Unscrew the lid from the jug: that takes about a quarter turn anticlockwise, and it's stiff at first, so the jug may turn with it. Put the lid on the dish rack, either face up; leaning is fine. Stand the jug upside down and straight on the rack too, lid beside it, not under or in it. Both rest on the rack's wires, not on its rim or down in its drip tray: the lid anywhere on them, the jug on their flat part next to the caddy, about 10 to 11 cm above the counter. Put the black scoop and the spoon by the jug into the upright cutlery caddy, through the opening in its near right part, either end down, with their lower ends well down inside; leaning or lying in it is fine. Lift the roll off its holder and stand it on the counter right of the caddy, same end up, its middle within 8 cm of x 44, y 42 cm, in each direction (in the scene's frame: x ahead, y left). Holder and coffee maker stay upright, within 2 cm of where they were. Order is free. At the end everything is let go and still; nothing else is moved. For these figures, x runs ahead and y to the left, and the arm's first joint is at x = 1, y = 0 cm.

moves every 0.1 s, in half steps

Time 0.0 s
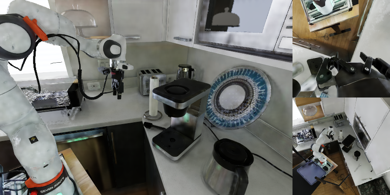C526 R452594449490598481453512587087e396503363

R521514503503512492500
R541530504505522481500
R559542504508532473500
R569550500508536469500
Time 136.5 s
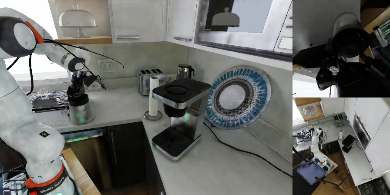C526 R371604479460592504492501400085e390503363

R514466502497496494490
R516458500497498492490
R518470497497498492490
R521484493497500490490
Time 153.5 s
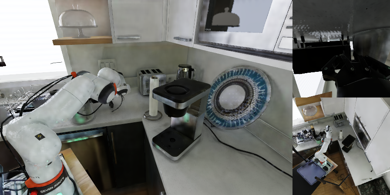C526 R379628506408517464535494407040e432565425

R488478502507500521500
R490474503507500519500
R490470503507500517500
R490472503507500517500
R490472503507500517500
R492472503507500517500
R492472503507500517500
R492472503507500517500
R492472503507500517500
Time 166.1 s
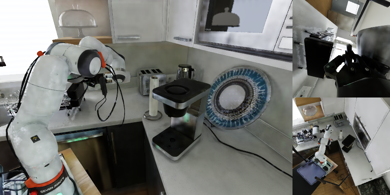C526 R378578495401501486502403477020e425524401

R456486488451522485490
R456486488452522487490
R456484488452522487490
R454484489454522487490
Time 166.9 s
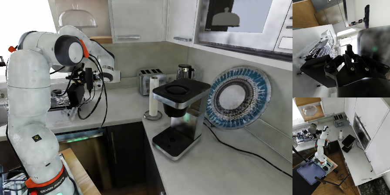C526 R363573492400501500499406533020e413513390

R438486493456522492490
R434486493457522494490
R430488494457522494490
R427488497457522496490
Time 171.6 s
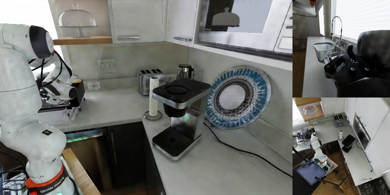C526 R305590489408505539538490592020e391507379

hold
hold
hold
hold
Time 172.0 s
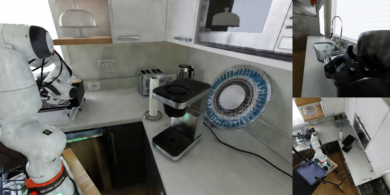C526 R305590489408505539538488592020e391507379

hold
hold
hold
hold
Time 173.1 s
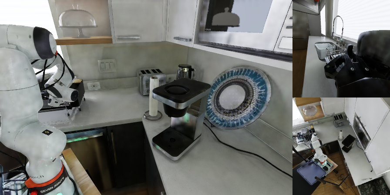C526 R306595487407503537537488592020e392508382

R510524497501504518490
R508516499502504516490
R506512499502504514490
R504508499502504512490
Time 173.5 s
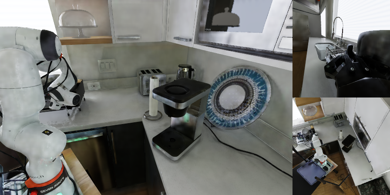C526 R307597486407500537537488592020e394509386

R504512499499504510490
R504518499497504510490
R504522499497504510490
R504520499497504510490
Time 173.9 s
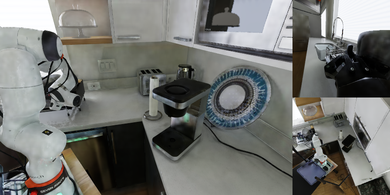C526 R307598486407498537537487592020e395509387

R504520499495504509490
R502518500495506509490
R502518500495506507490
R502518500495506507490
R502518500495504507490
R502518500495504507490
R502518500495504507490
R502518500495504507490
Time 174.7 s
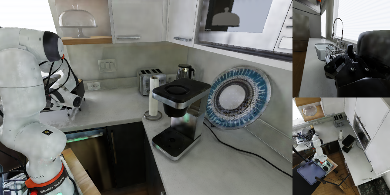C526 R307598487407497537537487592020e395510388

R502518500495504507490
R504518499495504505490
R504518497494504503490
R504516497494502501490
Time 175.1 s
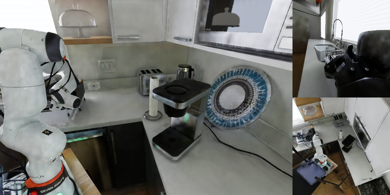C526 R307598487408495538538488592020e396511390

R506514497494502501490
R506514497494502501490
R506514497494502501490
R506514497494502501490
R506514497494502501490
R506514497494502501490
R506514497494502499490
R506514499494502499490
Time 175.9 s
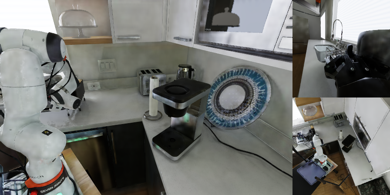C526 R307599486408494538539489592020e396511390

R504512499
R504510499
R504510501
R504510501
R504510501
R504510501
R504510501
R504510501
R504508501
R504508501
R502506502
R502506502
R502506502
R502506502
R502506502
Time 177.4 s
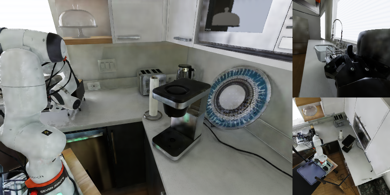C526 R307599486408494538539490592020e396511390

R502506502
R502506502
R502506502
R502506502
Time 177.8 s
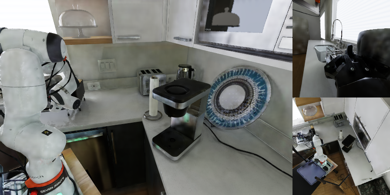C526 R307599486408494538539491592020e396511390

R502506502500502498519
R502506502500502498519
R502506502499502496519
R498496498502498500511
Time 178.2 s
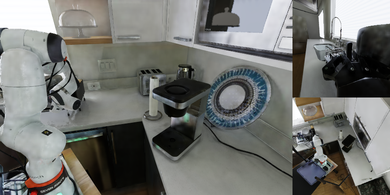C526 R308602487409497540540492591037e396511390

R493486497
R492482497506496501500
R491480495506496501500
R491480495506496501500
R491480495506496501500
R489480496506496501500
R489480496506496501500
R489480496506496501500
R489480496506496501500
R489480496506496501500
R491480495506496501500
R493482495506496501500
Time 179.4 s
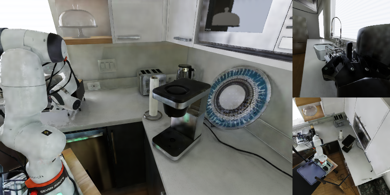C526 R308602487409497540540492591039e396511390

R495486497
R495490497
R497490496
R497492494
R497492494
R497492494
R497492494
R497492494
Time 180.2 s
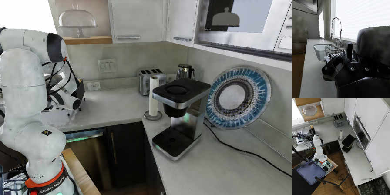C526 R307601487408496540540491591039e396511390

R497492496
R497496496
R499498496
hold
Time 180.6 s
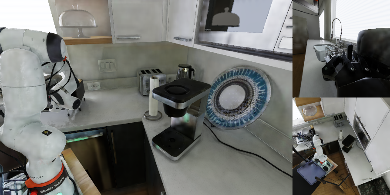C526 R307600487408495540540491591039e396511390

hold
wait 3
R500504498
R500504498
hold
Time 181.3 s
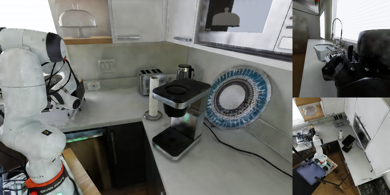C526 R307600486408495539539490591039e396511390

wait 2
R525500490
R548496481
R569490472
R579486462
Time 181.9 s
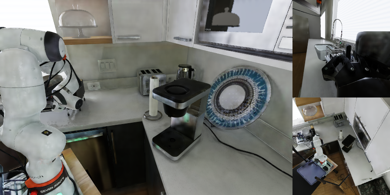C526 R312599485408495538539488591039e396510387

R584468455488500490500
R584450451480498477500
R574428453475496465500
R566416454471496456500
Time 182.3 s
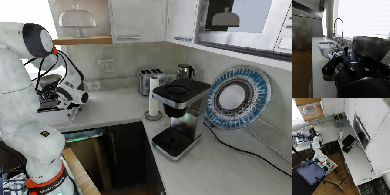C526 R323592481406505534534491594039e392505373

R564418456470498450500
R567424460470498446500
R576436469472500445500
R586442481476500447500
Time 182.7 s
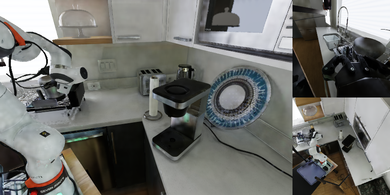C526 R331580474410534526526495596039e383504351

R595454498481498450500
R598464508483496454500
R578476511485496468500
R579486517488492471508
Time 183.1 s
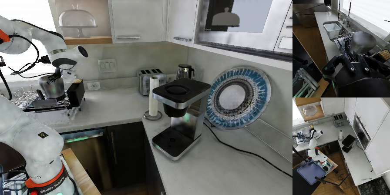C526 R343574473419555522523494597039e379505344

R584492520490490473508
R582494524492488475506
R587492530492486475500
R589494531492486473500
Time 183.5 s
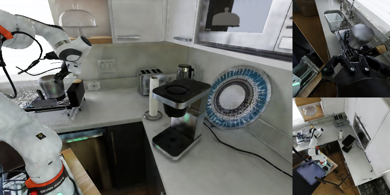C526 R357573474430569516514492599047e380505348

R586494532492486475500
R588492534492486475508
R590490533492484473508
R586490532494484475506
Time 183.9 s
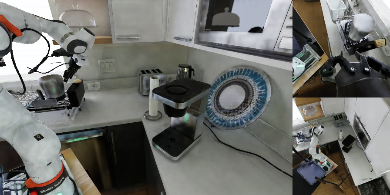C526 R371572476442581510506492600055e383504353

R586488534494484475505
R590490533494482475505
R586490532494482475500
R587492532496482474500
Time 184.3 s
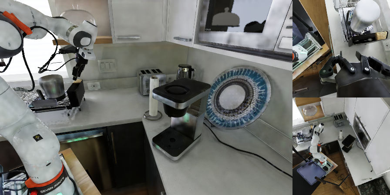C526 R383571478454588505499493600060e387503358

R588492534496480474500
R583492530497480476500
R585492528499478476507
R589494527500478476507
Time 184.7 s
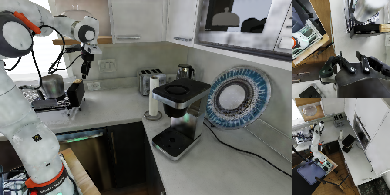C526 R397570481468595502490495599062e390503363

R586494524500478476506
R588496520502478475500
R589496517504478475500
R589498517504478475500
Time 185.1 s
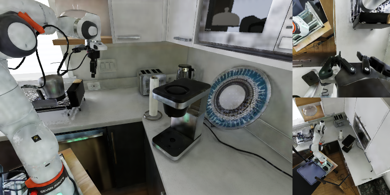C526 R412569481483599500481496598068e392503365

R591500517508478475506
R593502517510476474506
R593504515512476474500
R596506506515476476500
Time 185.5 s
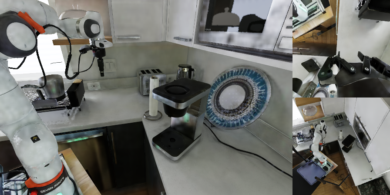C526 R426567482497600503471497596074e393503365

R597510498514476474500
R594512490516478473500
R593512484516478473500
R592512481516476473500
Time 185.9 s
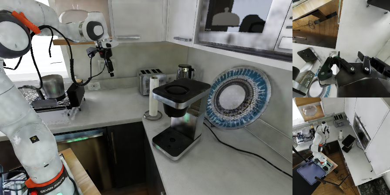C526 R443567481511599511460494591074e391503362

R592512479516476471500
R592512481516476471507
R592512481516476471507
R590512481516476471505
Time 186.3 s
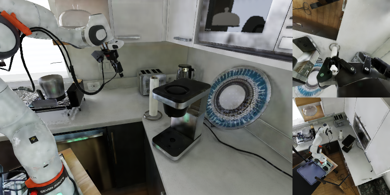C526 R456568479521596520451493587081e388503357

R592512481516476471500
R594512478516476471500
R592512479514476472500
R592512479514478470500
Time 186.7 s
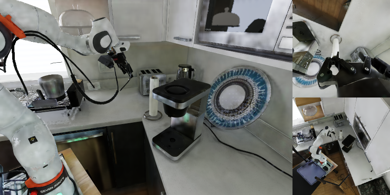C526 R470568476531590530441493581081e387503354

R592510481514478470500
R590510483514478470500
R591512485514478472506
R589514489514478474506
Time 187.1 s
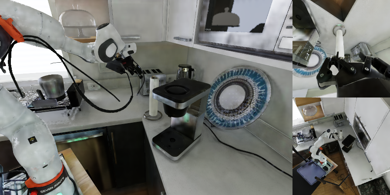C526 R487568473541581542432496573085e389503353

R580516494513480476505
R561518503510484482500
R543524520508488489500
R531526530507490495500
